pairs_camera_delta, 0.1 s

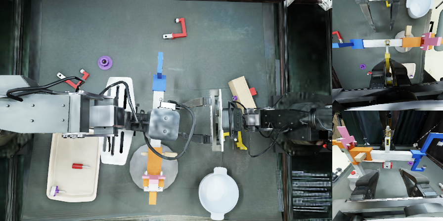R 32 27 551, -99 4 12, -3 -100 4, 57. L -74 25 475, 20 10 97, -7 99 -9, 9. Camera 699, 5 -7 -100

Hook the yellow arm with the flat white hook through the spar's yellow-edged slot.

R: position x=+0 y=+0 z=+0 rotation rx=+0.1 ry=-0.1 rz=+0.0 grip=+1 | L: position x=+1 y=+0 z=-1 rotation rx=+0.0 ry=-0.3 rz=+0.4 grip=-9
